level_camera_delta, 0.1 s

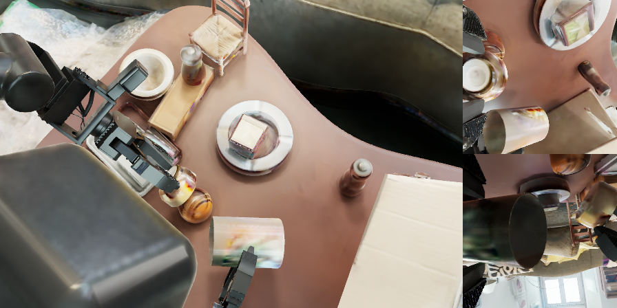R 30 1003 185, 34 5 94, 15 -99 0, 81. L -104 1011 315, 72 57 -40, 19 -71 -68, 58. Camera 1135, 0 94 34, 100 0 0

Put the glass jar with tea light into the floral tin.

R498493504500497493484 L494495477487486492483
